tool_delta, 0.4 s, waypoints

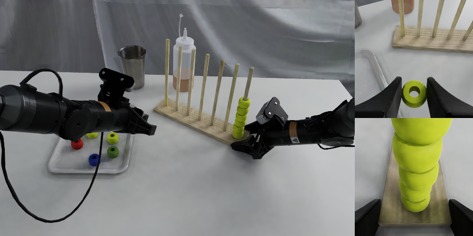R 183 501 485, -69 58 43, 54 2 84, 71. L -85 404 454, 39 61 69, 87 0 -49, 27. Camera 513, 1 67 74, 100 -2 0

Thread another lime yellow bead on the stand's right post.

R500500500500500500492 L587590499484503511484
